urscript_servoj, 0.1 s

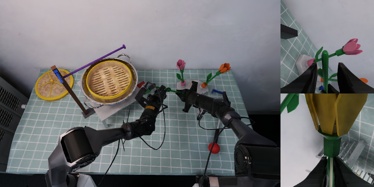R joints -3 90 -45 87 34 19, 389 -199 150, 63 52 -57, -75 26 -60, 7. L joints -59 116 -73 -64 -41 -27, 384 -106 187, 89 -37 -26, 11 -38 92, 26. Camera -17 -15 849, 50 1 -87, 1 -100 0
servoj([-0.0500, 1.5751, -0.7815, 1.5137, 0.5964, 0.3332]) # right
rq_move(237) # right
servoj([-1.0330, 2.0177, -1.2723, -1.1099, -0.7127, -0.4746]) # left
rq_move(190) # left

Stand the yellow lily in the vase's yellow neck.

servoj([-0.0500, 1.5751, -0.7815, 1.5137, 0.5963, 0.3351]) # right
rq_move(255) # right
servoj([-1.0896, 1.9363, -1.1612, -1.1268, -0.7668, -0.4947]) # left
rq_move(184) # left
